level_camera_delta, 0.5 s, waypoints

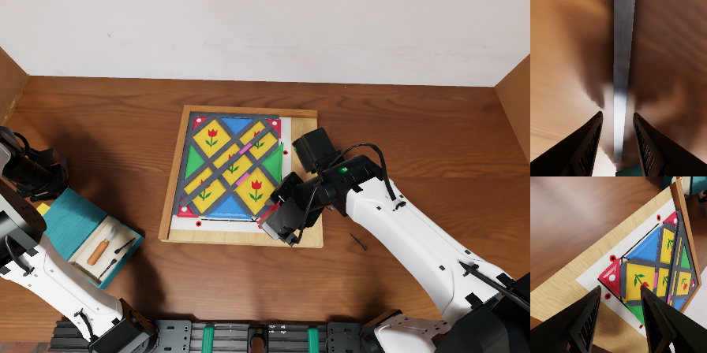R 39 609 212, -50 86 5, -68 -43 59, 50. L -532 728 295, -1 100 2, 94 1 35, 38. Camera 751, 1 90 43, 100 -2 0

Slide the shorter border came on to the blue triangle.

R501500500500500500499 L502505497499500500492
